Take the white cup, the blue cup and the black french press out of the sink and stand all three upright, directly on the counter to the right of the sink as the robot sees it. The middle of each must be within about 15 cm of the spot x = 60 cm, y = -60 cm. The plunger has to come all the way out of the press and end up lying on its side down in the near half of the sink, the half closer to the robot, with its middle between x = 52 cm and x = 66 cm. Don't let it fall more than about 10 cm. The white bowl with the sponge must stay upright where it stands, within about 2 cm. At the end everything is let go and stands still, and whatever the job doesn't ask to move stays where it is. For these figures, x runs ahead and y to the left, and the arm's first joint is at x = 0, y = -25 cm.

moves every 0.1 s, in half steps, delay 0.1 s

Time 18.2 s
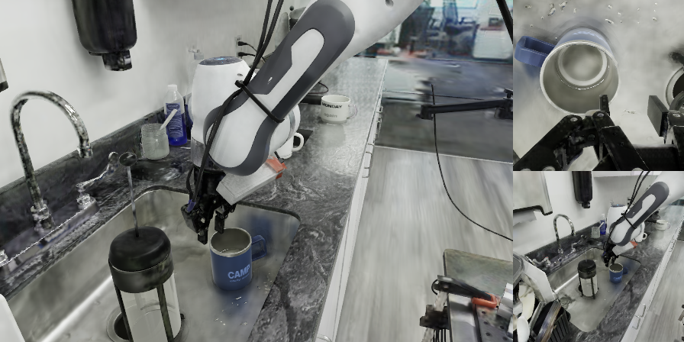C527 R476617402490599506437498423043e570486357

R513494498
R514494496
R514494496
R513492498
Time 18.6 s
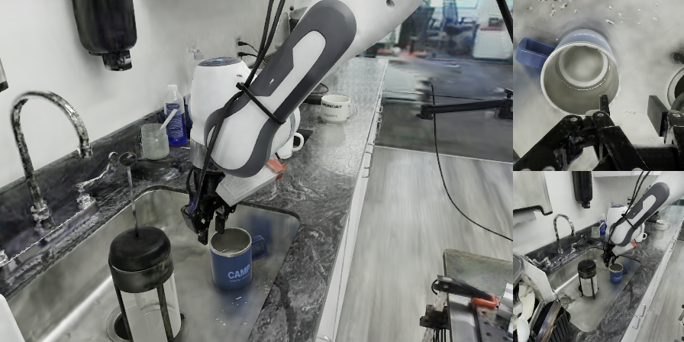C527 R476618401491599507436499423043e570486356

R510490501
R506490502
R504494501
hold
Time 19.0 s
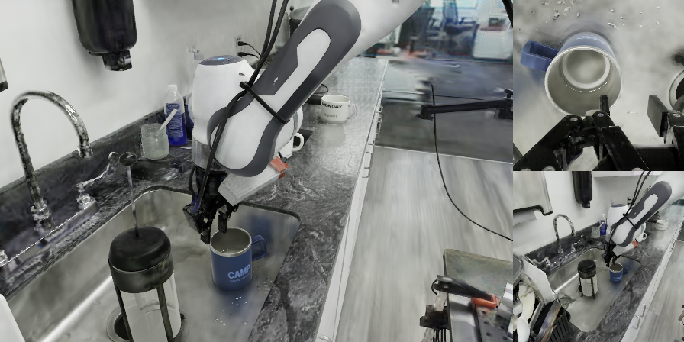C527 R477616401491599508435500424043e571485356

hold
hold
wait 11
R497532503
R497562503
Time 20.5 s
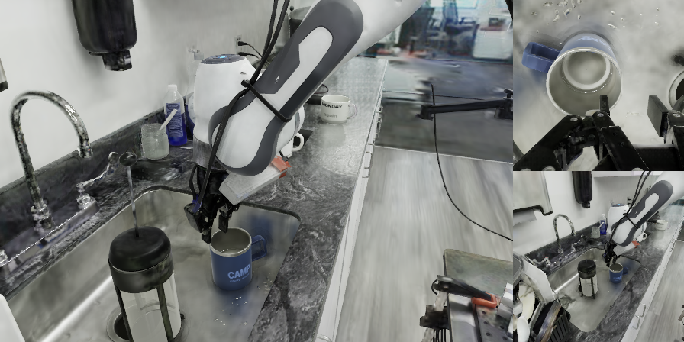C527 R478617401491599508435500424043e570485356

R499572504
R497578503
R495572503
R489560501
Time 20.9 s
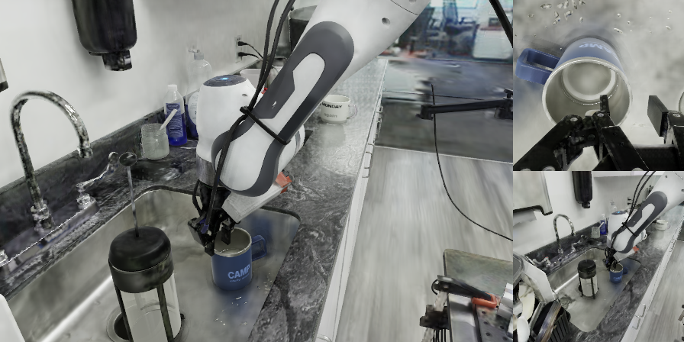C527 R479627402492599509436502423043e567489357

R487550501
R486534498497500503460
R486522498497500503460
R486512498495500503461
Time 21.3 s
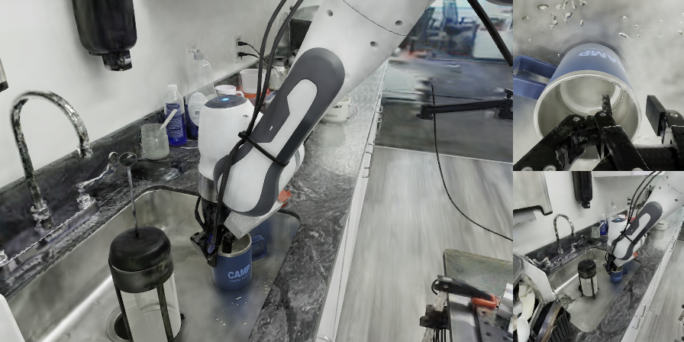C527 R479633402492599510436502423029e564493357

R486506498495500503471
R487502496495502503481
R490504497495502503491
R490502499495502503493
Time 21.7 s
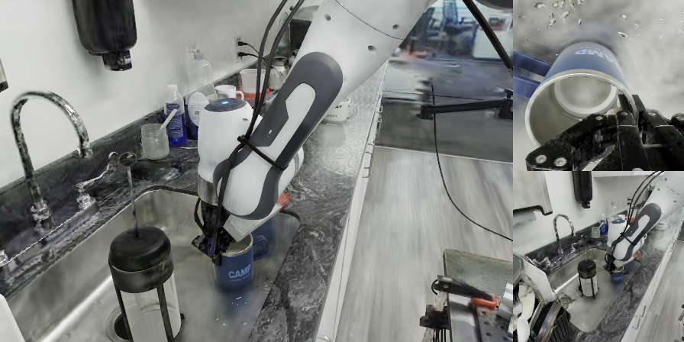C527 R479634402492599510436502423008e563493358

R490502499495502503493
R490502499496500501493
R492502500
R496472499
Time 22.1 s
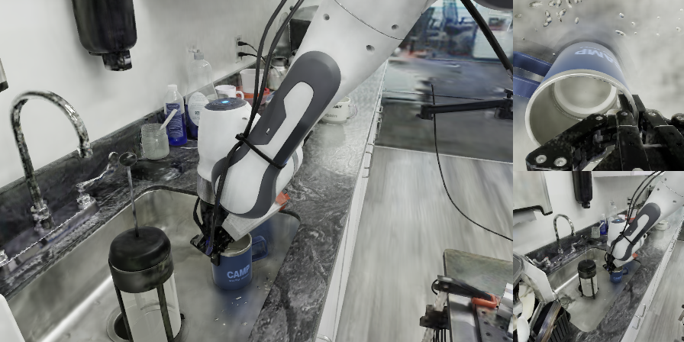C527 R478634402491599509435501424008e563493358

R501442498
R507398496
R516356496
R531324494
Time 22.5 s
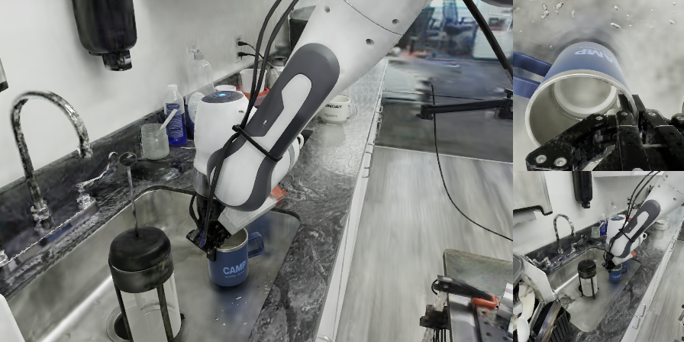C527 R475627402490599508436499424008e566490358

R537356496
R552356494
R571364499
R583358507504498495493
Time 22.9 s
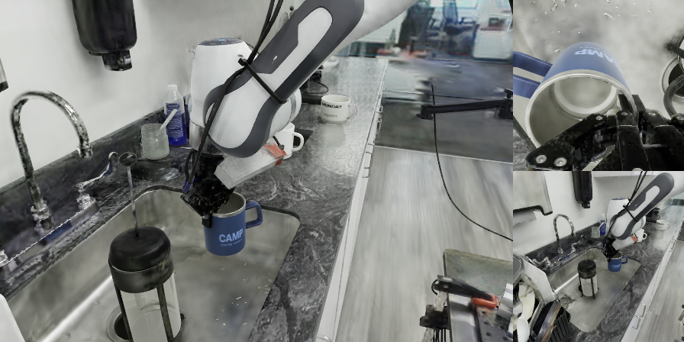C527 R476606403489599506435498424008e576481356

R594366527504500495493
R601376541
R601404554
R599428560
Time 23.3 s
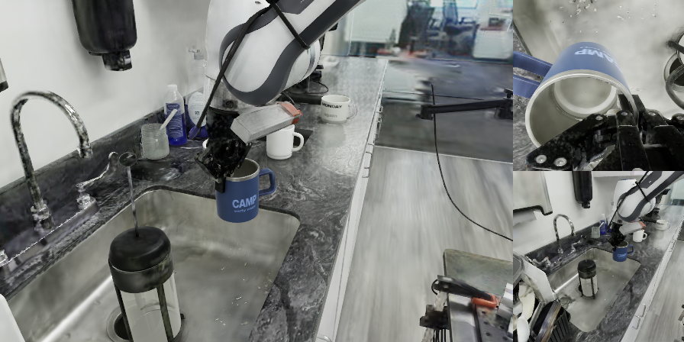C527 R484589409489599507435498424008e586473355

R595446562
R590460565
R587466566
R585470566
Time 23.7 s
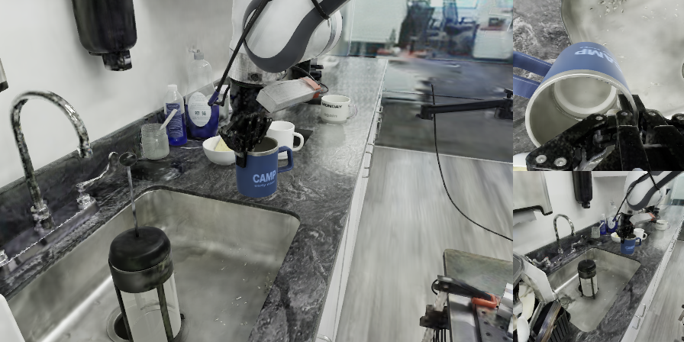C527 R494583421490599507435499424008e592470356

R585474568
R583476565
R581478565
R580482562
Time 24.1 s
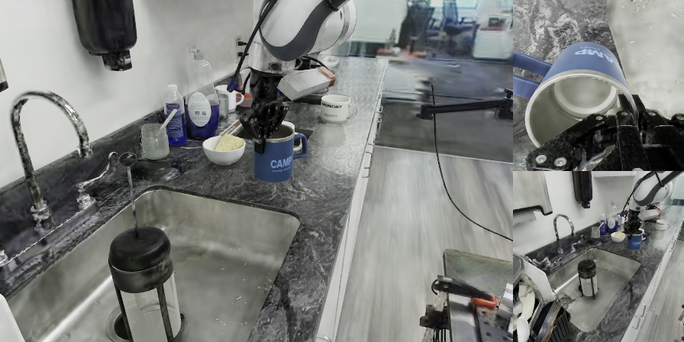C527 R504582433491599509435500424008e595470358

R578486562
R574488561
R574492563
R571496564
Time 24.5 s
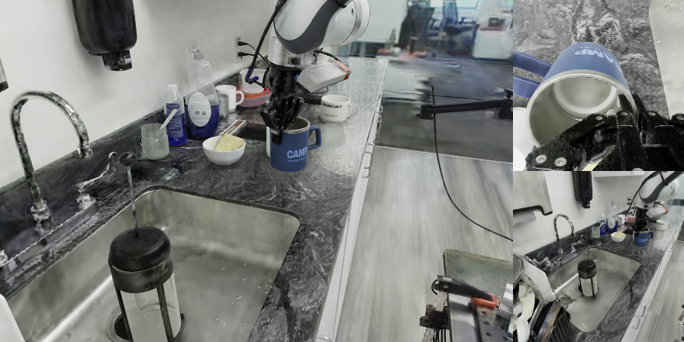C527 R513582445491599509435500424008e596470361

R569500565
R566508569
R561514569
R557518570
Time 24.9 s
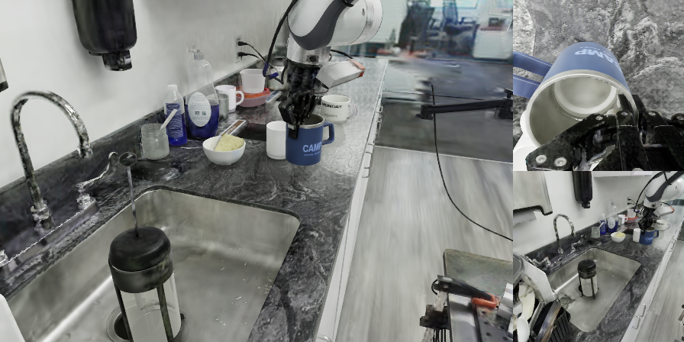C527 R523583455490599508435500424008e597470364

R538512550
R525522536
R514530525
R509534519
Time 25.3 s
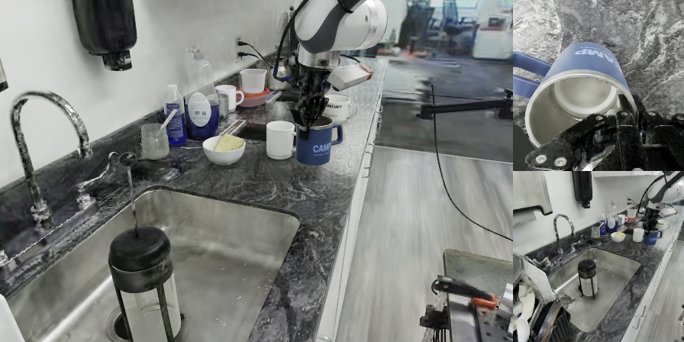C527 R529588461491599507436499424008e595472367

R509534519
R507524519
R506518514
R503512511
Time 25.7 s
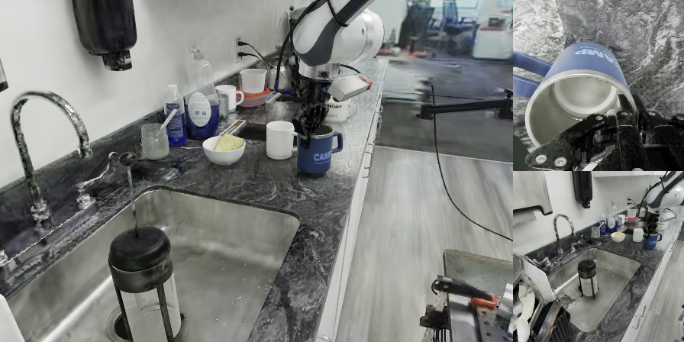C527 R530594462492599506436500423008e593474369

R502508509
R500508506
R500504506
R501506504
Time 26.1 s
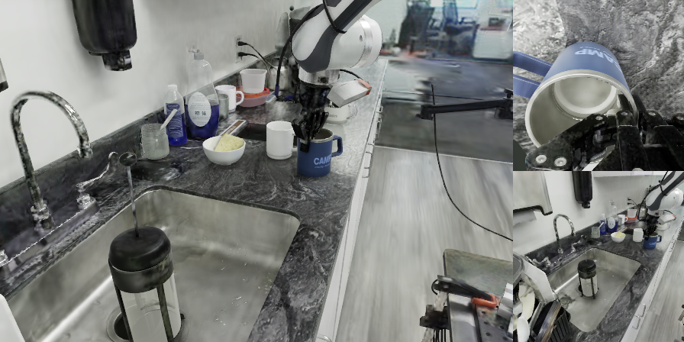C527 R530596463492599507436500423008e592475370

R501510504
R503510505
R503510503
R503510503
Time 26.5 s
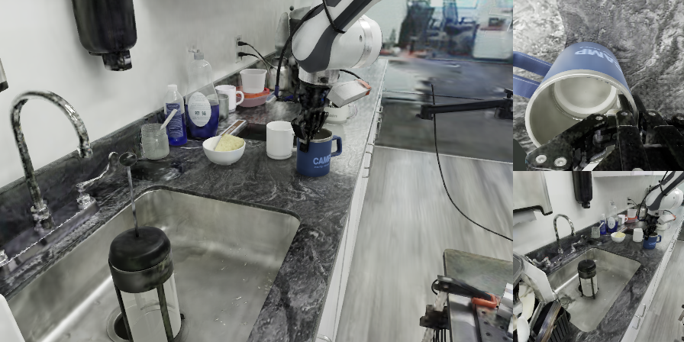C527 R529596463491599507436500423008e592475370

R503510503
R503510503
R503510503
R504510501
R504510501
R504510499
R506510500
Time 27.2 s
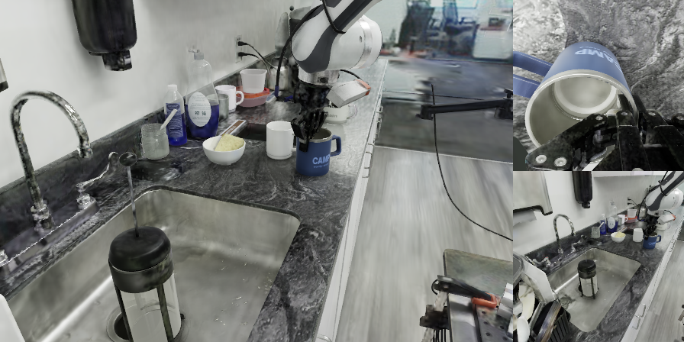C527 R529596464491599508436500423008e592475370

R502506499500500500535
R500502500500500500535
R501502498500500500532
R501496498500500500523
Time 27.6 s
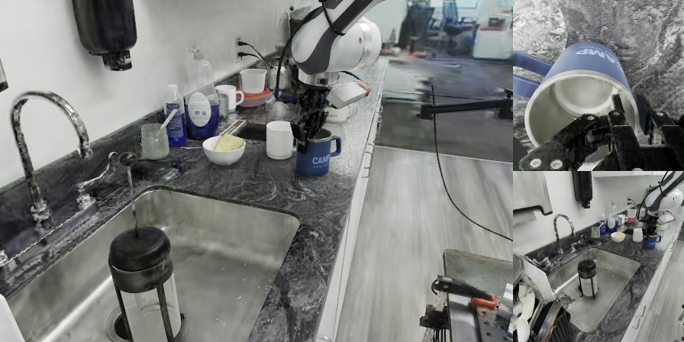C527 R529597464491599508436500423029e591476371

R499492498500500500513
R501488498
R499450496
R499410496
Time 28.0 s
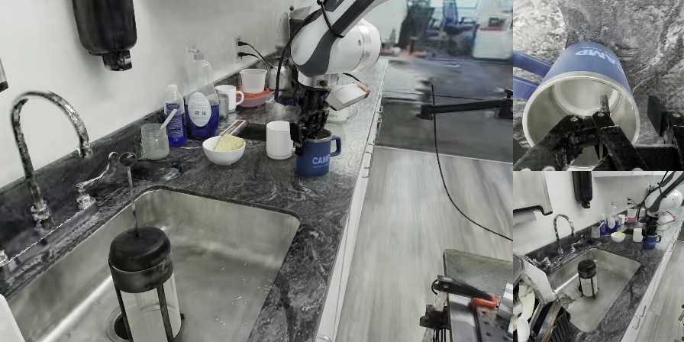C527 R529597464491599508436500423042e592475370

R491386481
R489374466499498498500
R479392442499492498500
R469414425499488498500
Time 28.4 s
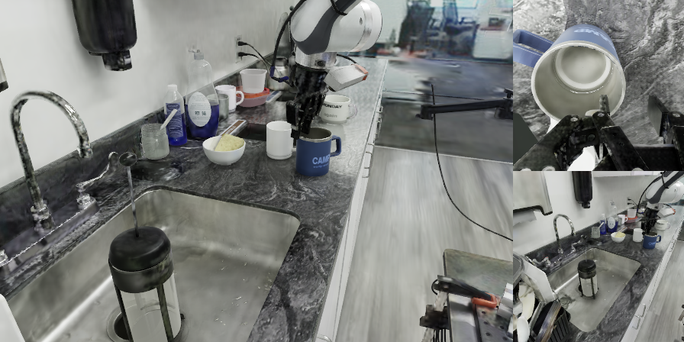C527 R524582463488599509438500421042e595472367

R466436415501484498500
R463452410501480498500
R464460409501478498500
R468460408502476501500
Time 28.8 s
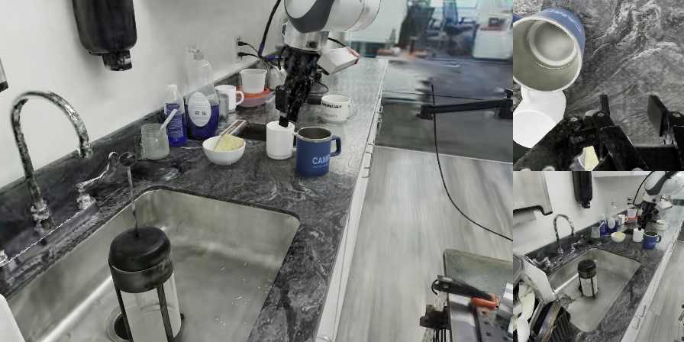C527 R516575455485598509445499416042e598470363

R470460408502472501500
R470458408502470501500
R471458411504470501500
R469460412503470503510
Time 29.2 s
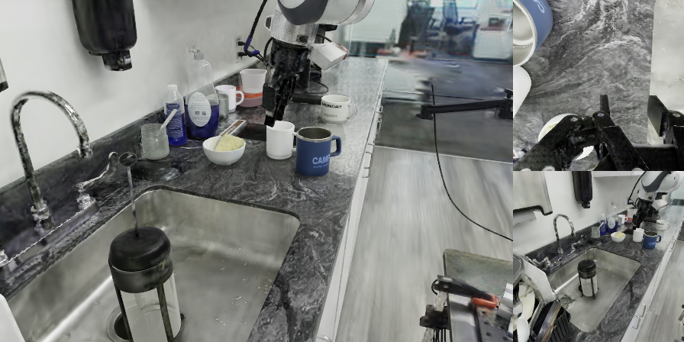C527 R506570442481598508459499409042e600468359

R469460412503468503510
R468462414503468503507
R467466412503470503500
R463470410501470504500
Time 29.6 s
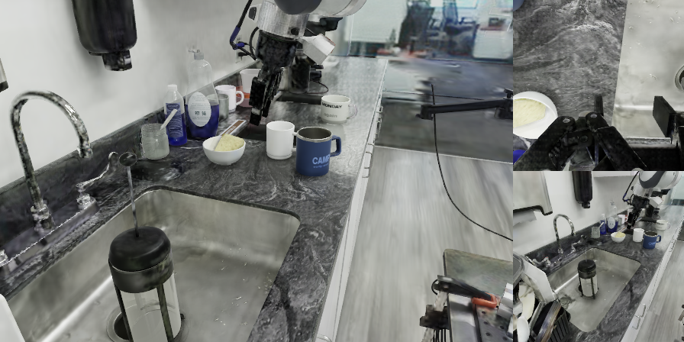C527 R498565431477597506473500404052e602466356

R463474410501470504500
R461478412500470506500
R458480413500470506500
R456480415500470508500
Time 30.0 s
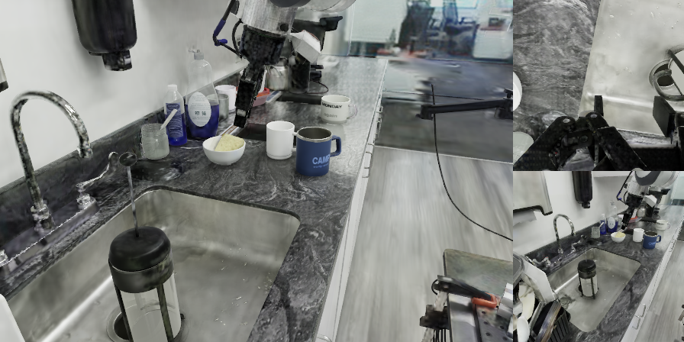C527 R489563419474596503489500401052e602466354

R451480415500470508500
R449478417500470508500
R448478421500470506500
R443476421500470506500
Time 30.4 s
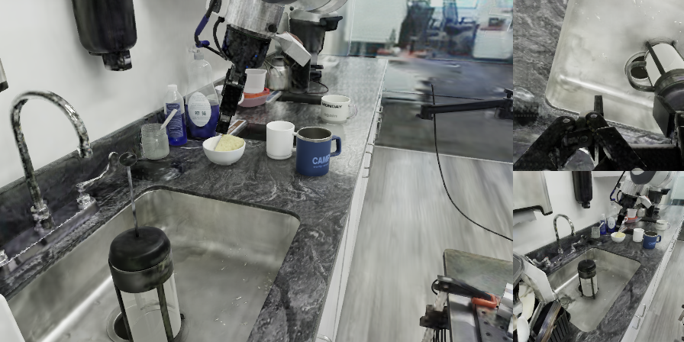C527 R481561407470595499504500400052e601466352

R440478425500470506500
R438480426498470506500
R435482428498472506500
R433484427496474505500
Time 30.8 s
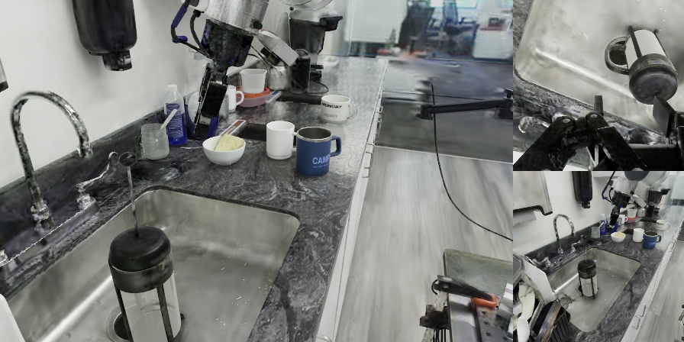C527 R472558396466594494519501402052e599467351

R435484428497474503500
R455488448498482501500
R459490453498486499500
R465490457499488498500
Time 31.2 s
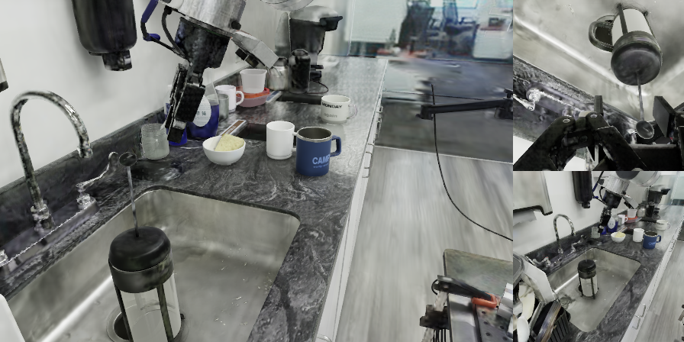C527 R463557387464593490528501404052e595468350

R467488455499490498500
R469490456499490498500
R476490462497492497500
R482492468497494497500
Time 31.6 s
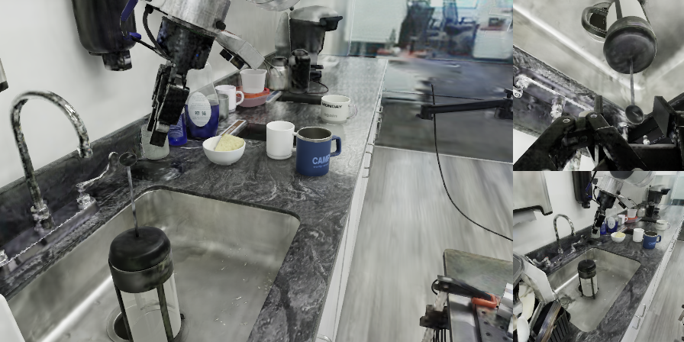C527 R458556382463592489532501405052e592469350

R488492476497496495500
R490492478
R491492479
R490494478
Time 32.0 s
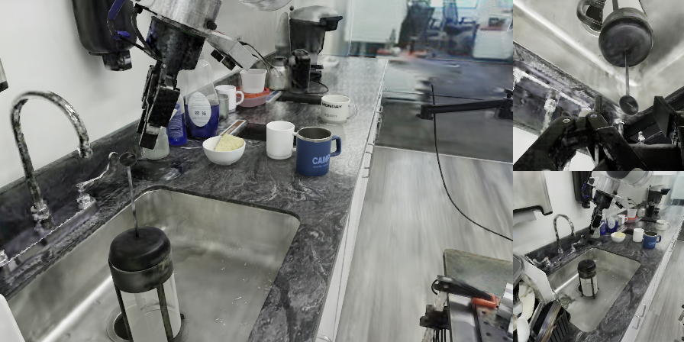C527 R455556379463592488534501406052e590470350

R490494476
R493494479
R497494482
R501494488
